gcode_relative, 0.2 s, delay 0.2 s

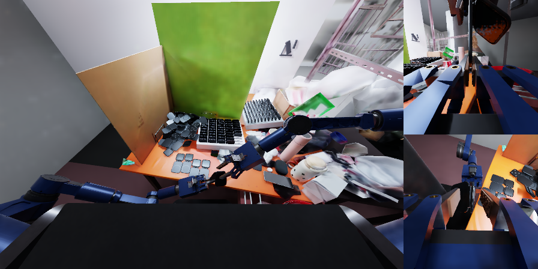R 241 -86 203, -14 67 -73, 98 20 0, 37. L 241 -63 122, 19 -96 22, -98 -19 0, 3. Base. Camera 21 -1 682, 68 1 -73, 1 -100 0

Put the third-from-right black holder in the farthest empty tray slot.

T1 G91 G1 X0.2 Y0.7 Z-1.7 A0.0 B0.0 C0.0 S38.0
T2 G91 G1 X0.0 Y0.0 Z0.0 A0.0 B0.0 C0.0 S0.0
